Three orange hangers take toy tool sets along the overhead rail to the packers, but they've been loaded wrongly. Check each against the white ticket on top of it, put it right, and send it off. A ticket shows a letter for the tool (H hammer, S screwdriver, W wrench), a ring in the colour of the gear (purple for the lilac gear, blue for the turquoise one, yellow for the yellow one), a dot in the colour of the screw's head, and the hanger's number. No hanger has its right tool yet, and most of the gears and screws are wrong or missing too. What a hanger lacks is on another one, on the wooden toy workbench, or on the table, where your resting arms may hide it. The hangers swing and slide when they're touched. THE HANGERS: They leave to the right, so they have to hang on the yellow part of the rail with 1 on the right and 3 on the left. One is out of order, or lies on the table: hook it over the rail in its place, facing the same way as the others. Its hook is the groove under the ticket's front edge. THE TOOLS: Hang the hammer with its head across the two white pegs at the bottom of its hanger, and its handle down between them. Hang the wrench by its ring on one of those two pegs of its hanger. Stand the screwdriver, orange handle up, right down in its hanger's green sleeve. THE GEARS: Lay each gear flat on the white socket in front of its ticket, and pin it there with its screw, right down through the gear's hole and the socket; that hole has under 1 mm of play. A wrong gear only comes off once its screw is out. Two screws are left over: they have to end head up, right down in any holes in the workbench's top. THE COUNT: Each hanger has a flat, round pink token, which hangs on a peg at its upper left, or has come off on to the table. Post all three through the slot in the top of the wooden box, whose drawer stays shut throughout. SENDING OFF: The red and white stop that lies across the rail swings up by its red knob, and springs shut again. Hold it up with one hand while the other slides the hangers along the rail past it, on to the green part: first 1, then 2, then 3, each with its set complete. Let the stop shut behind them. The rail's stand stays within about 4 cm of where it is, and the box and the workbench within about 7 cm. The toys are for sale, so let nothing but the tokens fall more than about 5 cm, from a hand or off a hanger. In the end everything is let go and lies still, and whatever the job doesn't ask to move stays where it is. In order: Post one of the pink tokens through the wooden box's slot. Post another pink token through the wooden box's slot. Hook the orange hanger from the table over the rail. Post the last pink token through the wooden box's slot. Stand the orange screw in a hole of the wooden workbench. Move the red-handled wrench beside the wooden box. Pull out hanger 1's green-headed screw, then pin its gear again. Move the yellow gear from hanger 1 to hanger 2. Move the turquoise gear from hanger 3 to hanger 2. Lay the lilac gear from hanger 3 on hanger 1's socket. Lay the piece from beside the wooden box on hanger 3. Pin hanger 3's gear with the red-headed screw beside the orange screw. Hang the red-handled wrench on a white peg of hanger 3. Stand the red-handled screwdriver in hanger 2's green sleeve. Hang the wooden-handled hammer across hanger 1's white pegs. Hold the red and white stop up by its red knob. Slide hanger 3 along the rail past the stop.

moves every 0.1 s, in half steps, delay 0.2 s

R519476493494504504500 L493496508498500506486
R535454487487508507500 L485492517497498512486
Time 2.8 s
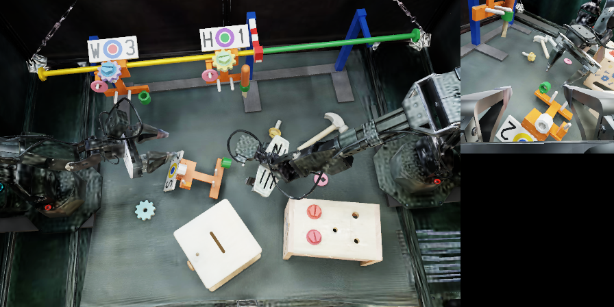C569 R511745336455585527460507409064 L463713341590531529462528588064

R544434481483510511500 L484482525497498514492
R546430479483508513500 L486470523495496514500
R548430478481508515500 L484466523495494516500
R548432478481508515500 L485466519495494516500
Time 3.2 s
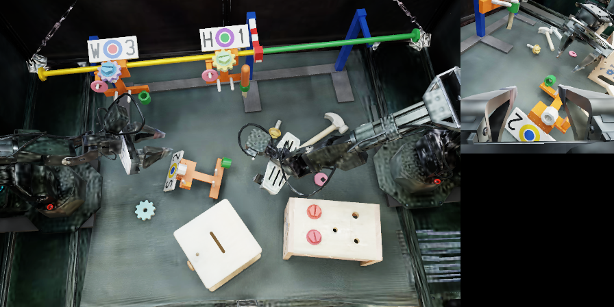C569 R518737334453585522454497411064 L460713343586541529458528587050

R550434478481508513500 L483464519495492518500
R550434478481508513500 L483458519495492518500
R552436480481508513500 L481458517497492518500
R552438480479508514500 L476458520501488518500
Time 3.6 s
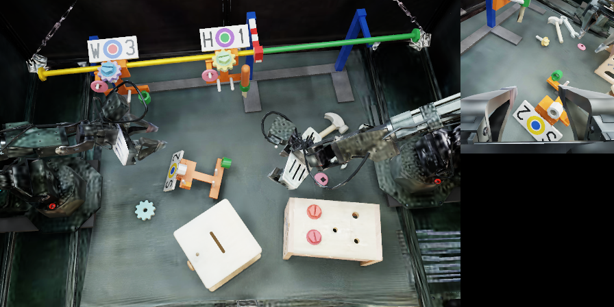C569 R527725331447583515450483415064 L456710346579553529452526584050

R552440480479508514500 L472460522504486520500
R550440480479506514500 L472460522506488523500
R552440482479504514500 L475460516508488523500
R554440482477504514500 L475462514510488523500
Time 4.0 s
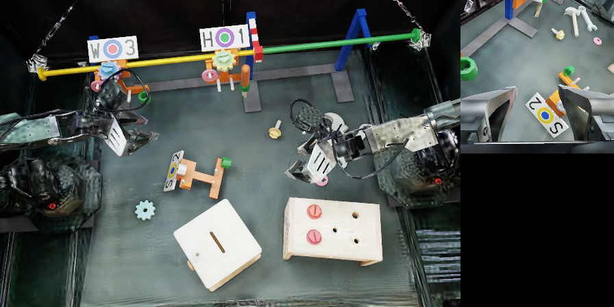C569 R536713328440579507447467421064 L450706350568564535442519579050

R551444484477504512500 L477466512510488521500
R551446484477504512500 L477464510513486519500
R553444486477504512500 L477466510515484519500
R551446488477504512500 L481464511517484517500
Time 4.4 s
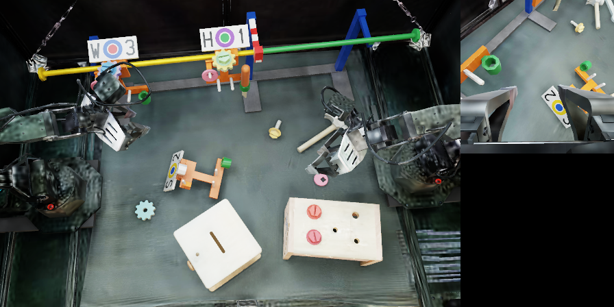C569 R546702325432574498449451429064 L445702352555571544432507573050

R553450490477504514500 L481464509517482517500
R555450492479504516500 L481462509519482515500
R551454494481504515500 L484464505519484513500
R528472496487502507500 L482464505521478516500
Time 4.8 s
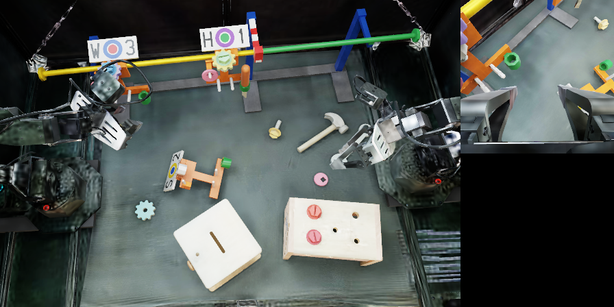C569 R557692323425565489454436438064 L440698353540573555425492566050

R508492499 L478464502525474518500
L476464502527472518500
R496502500 L476464504529474518500
R496502500 L473466508531472518500
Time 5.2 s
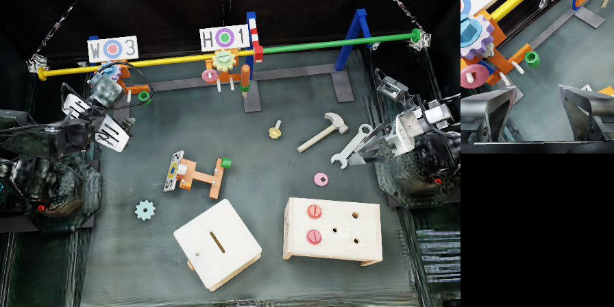C569 R561688323423562486455431443064 L436694353523569569418475552050

R496502500 L475466508531472516500
R494504502 L475466510531472514500
R494504500 L477466512533472513500
R494504500 L477468516533472513500
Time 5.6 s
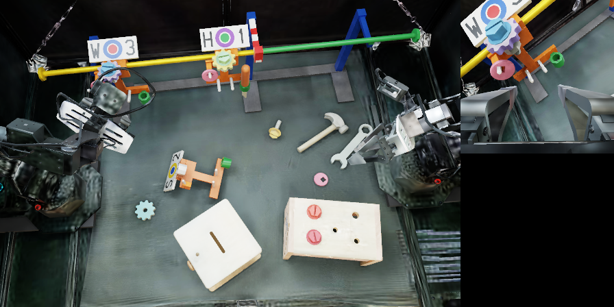C569 R561688323423562486455431443064 L431691355502558582416457532050

R494502500 L479468516533474513500
R494502502 L483480519525480508500
R494502500 L489492519518488503500
R494500502 L490500521512492501500
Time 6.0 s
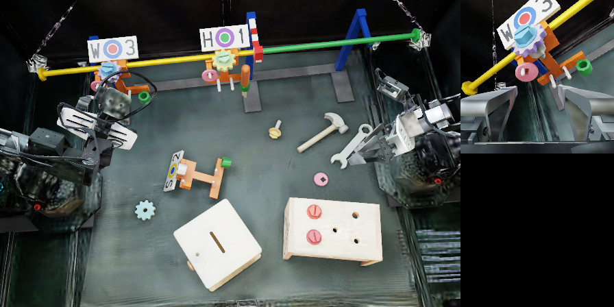C569 R561688323423562486455431443064 L427687357485542589417445512050

R494502500 L491502519510494499500
R494504502 L493502517508494499500
R494504500 L491504517508494501500
R494504500 L491504517508494501500
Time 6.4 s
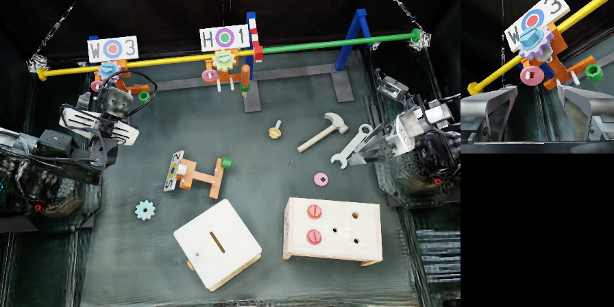C569 R561688323423562486455431443064 L426689360482538591418443507050

R494504502 L493502514506496498500
R494504502 L495498510504498498500
R494504500 L496496506
R494502502 L498494506
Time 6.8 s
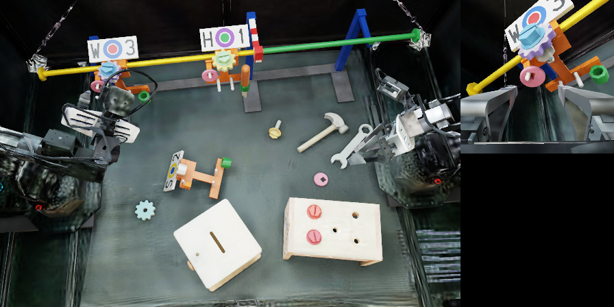C569 R561688323423562486455431443064 L425690362480536591418442505050

R494502502 L498494504
R494502502 L496494504
R494504500 L496494504
R494502500 L496494504
R494504500 L498492504
R494504500 L496492504
R494502498 L496494504
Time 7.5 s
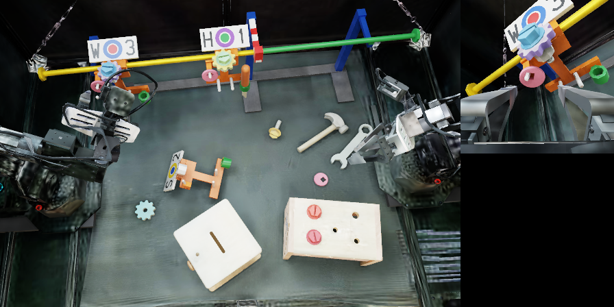C569 R561688323423562486455431443064 L425690362480536591418442505050

R494504500 L498496502
R494502500 L496494504
R494502500 L496496504
R494502500 L496494502
R494502502 L498496502
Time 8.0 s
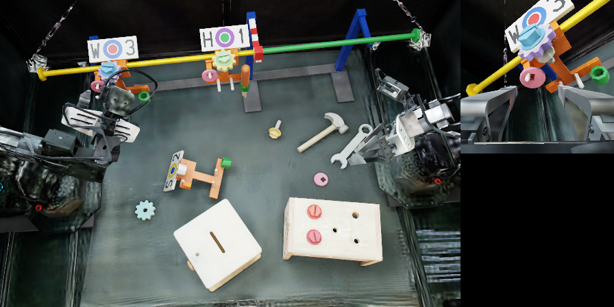C569 R561688323423562486455431443064 L425690362480536591418442505050

R494504500 L498496502
R494502500 L498494502
R494502500 L496496502
R494504500 L498496502
R494502500 L498496502
R494502500 L498494502
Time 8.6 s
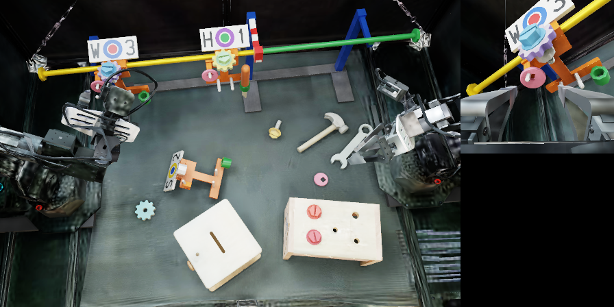C569 R561688323423562486455431443064 L425690362480536591419442504050

R494504500 L498496502
R494502500 L498494502
R494502500 L498496502
R494504500 L498496502
R494504500 L493498514504496496500
R494504500 L488502523504496494500
R494504500 L486502529504496494500
R494504500 L488502523502496494500
R494502500 L491500517
R496502500 L495500518
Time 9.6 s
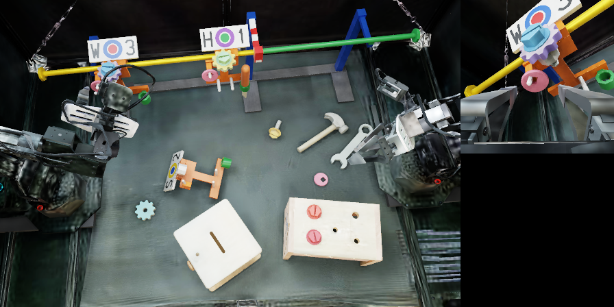C569 R561688323423562486455431443064 L423691366478535591418443502050

R494502500 L495500518
R494504502 L493502517
R494504500 L493502517
R494502500 L495500512
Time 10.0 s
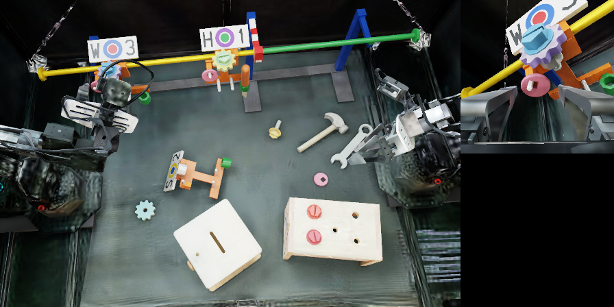C569 R561688323423562486455431443064 L422692369478535591417444502050

R494500500 L497496508
R494504500 L498494504
R494502500 L498494502
R494500500 L498496502
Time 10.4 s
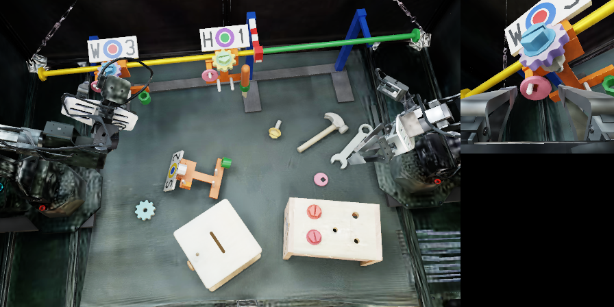C569 R561688323423562486455431443064 L422692370478535591417445502050

R494502500 L496494502
R494504500 L498494502
R494500500 L498496502
R494502500 L498496502
R494502500 L498494502
R494504500 L498496502
R494502500 L498496502
R494504500 L498496502
R494504500 L498494502
R494502500 L498494502
R494502500 L498496502
R494504500 L498496502
R494500500 L498496502
R494502500 L498496502
R494502500 L498496502
R494502500 L498496502
R494502500
R494500498 L498496502
R494502500 L498496502
R494504500
R494502500
R494504500
R494504502
R494502502 L498498500502500500460
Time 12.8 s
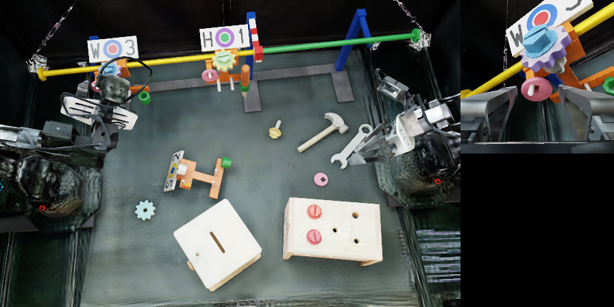C569 R561688323423562486455431443064 L422692370478535591416445501050

R494502500 L500500500502500502460
R494502500 L500500500500500502464
R494502500 L502500498500500502464
R494504500 L502500498500500500464
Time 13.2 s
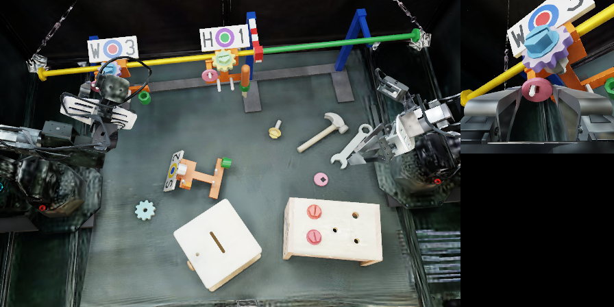C569 R561688323423562486455431443064 L422692370478534591417445501036

R494504500
R494502500
R494502500
R494504500
R494502500
R494502500
R494504500
R494504500
R494504500
R494504500
R494502500
R494502500
R494502500
R494502500
R494502500
R494502500
R494504500
R494502500
R494502500
R494502500
R494502500
R494502500
R494502500
R494504500
R494502500
R494502500 L501494482
R494504500 L503490464
R494502500 L505490466
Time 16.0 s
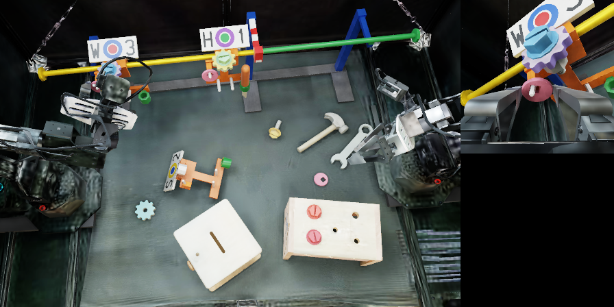C569 R561688323423562486455431443064 L422692370478534591417444501036

R494502500 L502496478
R494502500 L508498473500502498490
R494502500 L515496461500506496490
R494502500 L536500449497514490490
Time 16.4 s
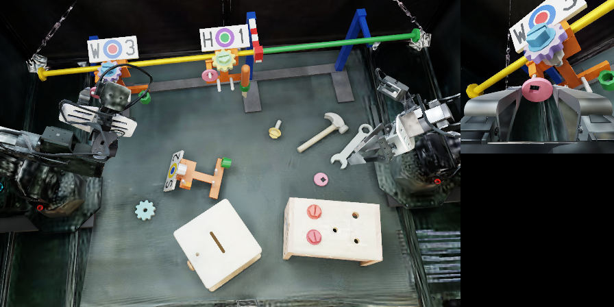C569 R561688323423562486455431443064 L423690364478534591417444501036

R494502500 L550508446497520488490
R494502500 L556512444495524486490
R494502500 L560512442495524484490
R494502500 L560514442495524486490
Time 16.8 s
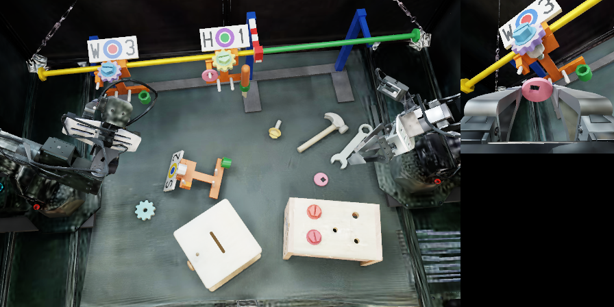C569 R561688323423562486455431443064 L431691355491537593414450512036

R494502500 L560514442495524486490
R494502500 L543510461495516490490
R494502500 L541510461497516490490
R494502500 L548512453497516488490
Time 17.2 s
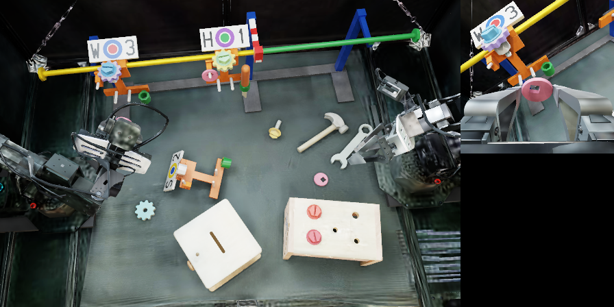C569 R561688323423562486455431443064 L441693345508539592413458526036

R494502500 L559512442497520488490
R494502500 L543508459497516492490
R494502500 L543508459497516490490
R494502500 L550508452497518486490
